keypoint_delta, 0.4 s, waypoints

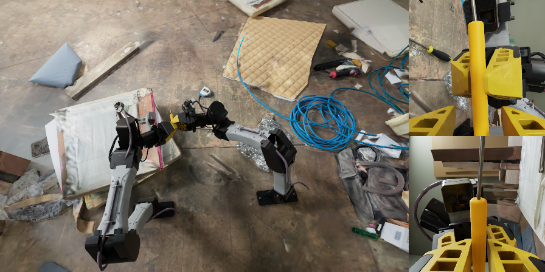R -116 615 351, -97 -11 -20, -10 99 -4, 11. L -119 615 319, 77 32 56, 35 -93 5, 37. Camera 902, 1 90 43, 100 -1 0

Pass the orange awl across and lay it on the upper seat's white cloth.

R500499500499512499501490500 L500500501486534498512465502
